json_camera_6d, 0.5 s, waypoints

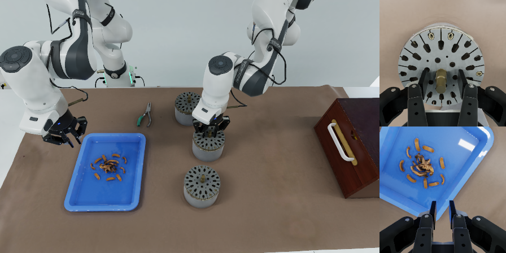R -388 52 774, -3 59 81, -84 43 -34, 21. L 78 30 919, -3 59 81, -99 9 -10, 46. Camera 865, 3 -60 -80
{"right": {"position": [-0.388, 0.052, 0.774], "rotation": [0.546, 0.684, -0.484, -0.837, 0.429, -0.340], "gripper": 0.021}, "left": {"position": [0.078, 0.030, 0.919], "rotation": [0.133, 0.801, -0.584, -0.991, 0.091, -0.100], "gripper": 0.046}}

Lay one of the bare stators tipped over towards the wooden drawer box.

{"right": {"position": [-0.388, 0.052, 0.774], "rotation": [0.546, 0.684, -0.484, -0.837, 0.429, -0.340], "gripper": 0.021}, "left": {"position": [0.077, 0.029, 0.918], "rotation": [0.133, 0.800, -0.585, -0.991, 0.091, -0.100], "gripper": 0.005}}
